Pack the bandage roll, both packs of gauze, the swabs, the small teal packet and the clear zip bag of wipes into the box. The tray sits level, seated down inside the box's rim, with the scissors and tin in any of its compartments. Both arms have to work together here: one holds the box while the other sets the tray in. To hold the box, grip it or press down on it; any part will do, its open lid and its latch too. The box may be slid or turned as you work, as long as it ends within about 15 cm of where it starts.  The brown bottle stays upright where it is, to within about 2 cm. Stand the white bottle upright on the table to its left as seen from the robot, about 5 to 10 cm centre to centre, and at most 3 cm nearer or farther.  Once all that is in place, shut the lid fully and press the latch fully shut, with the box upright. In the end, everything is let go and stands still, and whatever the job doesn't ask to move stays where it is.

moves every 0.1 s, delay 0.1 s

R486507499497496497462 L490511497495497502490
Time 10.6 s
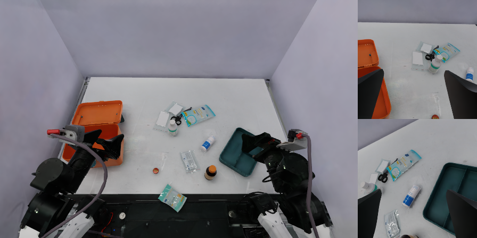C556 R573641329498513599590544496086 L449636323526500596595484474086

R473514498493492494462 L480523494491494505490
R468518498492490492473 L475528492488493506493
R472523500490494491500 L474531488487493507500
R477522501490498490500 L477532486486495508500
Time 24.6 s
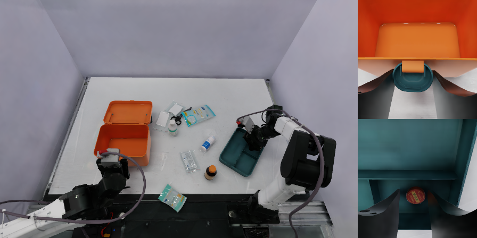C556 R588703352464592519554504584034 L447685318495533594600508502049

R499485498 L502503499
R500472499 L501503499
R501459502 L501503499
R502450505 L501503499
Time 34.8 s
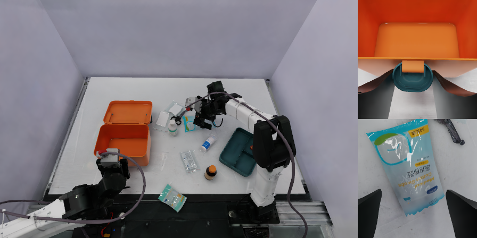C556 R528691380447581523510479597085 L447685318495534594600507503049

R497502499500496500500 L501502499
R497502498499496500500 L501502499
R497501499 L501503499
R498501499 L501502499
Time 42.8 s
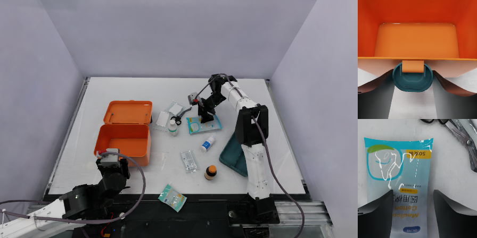C556 R528695383436574479478508597050 L447685318495534594600507503049

R492482504503500504500 L501502499
R493486502502500504500 L501503499
R494489498508500505536 L501502499
R496490495515501505536 L501502499
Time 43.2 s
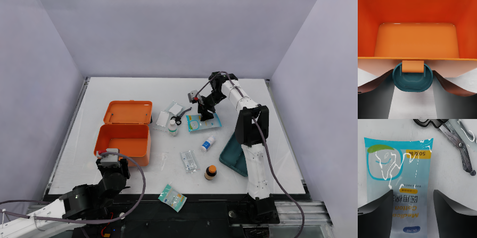C556 R527693384435573481478505597055 L447685318495534594600507503049

R498490494522501506525 L501502499
R497485503529502507500 L501503499
R495487515526502506500 L501502499
R495494519519502504500 L501502499
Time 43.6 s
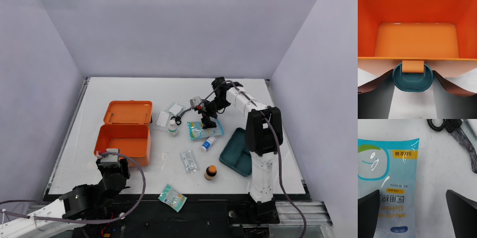C556 R528690376431572493477488597086 L447685318495534594600507503049

R495499520511502503500 L501503499
R498505511505502501500 L501503499
R500506505 L501503499
R500507502 L501502499
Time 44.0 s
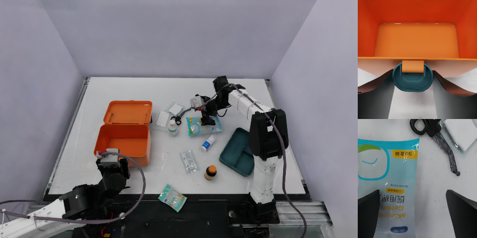C556 R527688380429571499478479595086 L447685318495534594600507503049

R501506501 L501502499
R501504501 L501502499
R501502501 L501502499
L501502499
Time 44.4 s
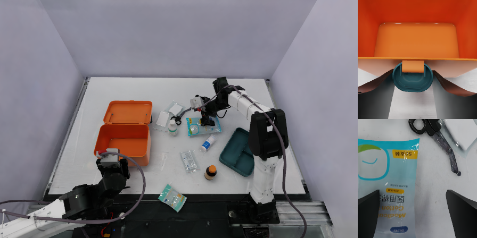C556 R527690381429571500479478595086 L447685318495534594600507503049

L501502499
L501502499
L501502499
R506502502501507499494 L501502499
R512503505502514499494 L501503499
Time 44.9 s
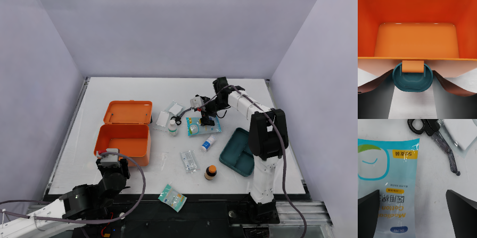C556 R527690381429570501480478595085 L447685318495534594600507503049

R518501509504522499489 L501503499
R521493518508527499489 L501502499
R522487526511529499489 L501502499
R523487530512531499489 L501502499
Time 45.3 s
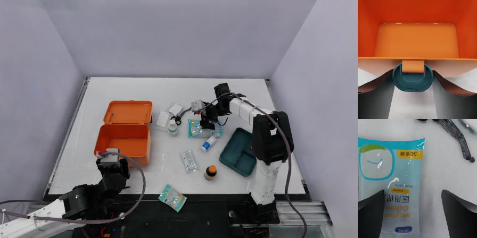C556 R530694379432572511495481598071 L447685318495534594600507503049

R525489530511532498493 L501503499
R527491529510533498500 L501502499
R528490529511533498500 L501502499
R528489529511533498500 L501503499
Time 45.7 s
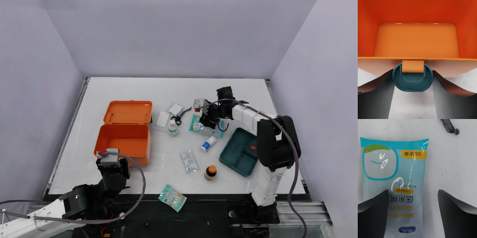C556 R535695384441573535524475594063 L447685318495534594600507503049

R527491527511531498500 L501502499
R526494526511529498500 L501502499
R521499522510522499500 L501502499
R515502518509515499500 L501503499
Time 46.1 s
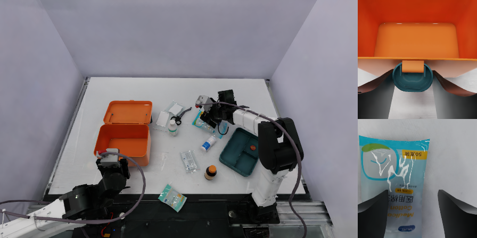C556 R540696388452572550544471585063 L447685318495534594600507503049

R510502515507510499500 L501502499
R508506512505506498500 L501503499
R507510509504505498500 L501502499
R506514508503503497500 L501502499
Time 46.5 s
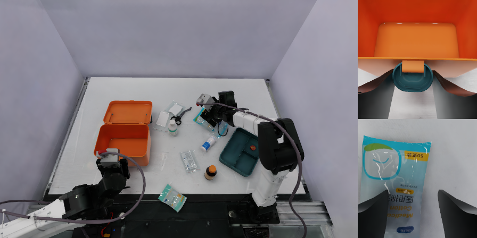C556 R542696391456569557552468579063 L447685318495534594600507503049

R506514507502503497500 L501502499
R506517506501503497500 L501503499
R506520505501502497500 L501502499
R506523504500502497500 L501502499
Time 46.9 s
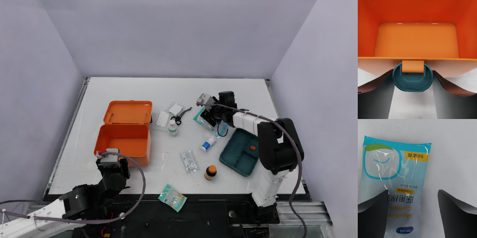C556 R542696391455567559552466578063 L447685318495534594600507503049

R506525503499502497500 L501503499
R506525502498502496500 L501503499
R507525500498502496500 L501502499
R507525499497502496500 L501502499
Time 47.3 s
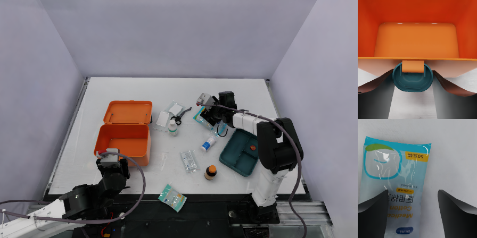C556 R541696392455565561553465577063 L447685318495534594600507503049

R507525499497502496500 L501502499
R507525498497502496494 L501502499
R507525498497502496494 L501502499
R508525499497502495489 L501502499
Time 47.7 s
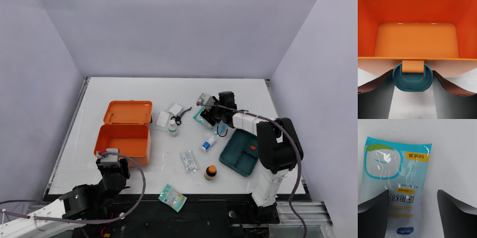C556 R541696392455565561553465577059 L447685318495534594600507503049

R508524499497501495489 L501502499
R508523499497501495489 L501502499
R509522500497501495489 L501502499
R510521500497502495489 L501502499
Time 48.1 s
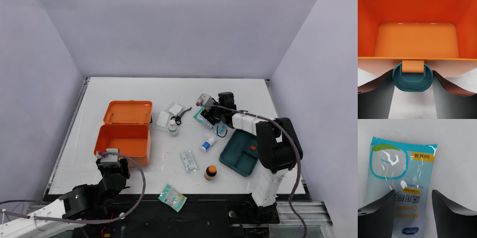C556 R541697392454565561554466577044 L447685318495534594600506503049

R509520499497502495489 L501502499
R509519498497502494489 L501502499
R509519498497502494489 L501503499
R511518498497502494489 L501502499
